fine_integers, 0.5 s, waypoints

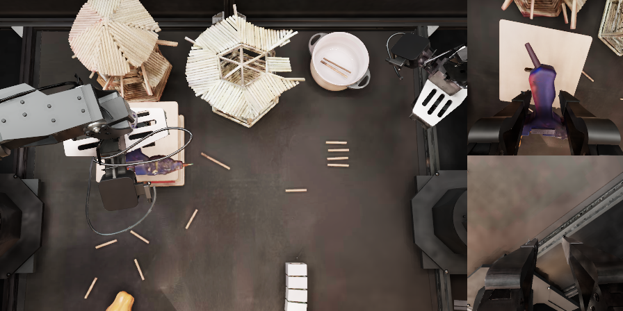R 215 -370 106, -2 -2 -100, 76 -65 -1, 25. L 140 158 180, 2 -2 -100, 19 -98 3, 36. Camera -2 -3 871, 16 -1 -99, -1 -100 1
21495,-37044,10633,28448,13201,-401,2514,13993,15828,17974,31022,2939,219,3556

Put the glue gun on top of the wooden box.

21488,-37046,10619,28470,13181,-418,2612,15718,19082,14728,31399,2935,63,0
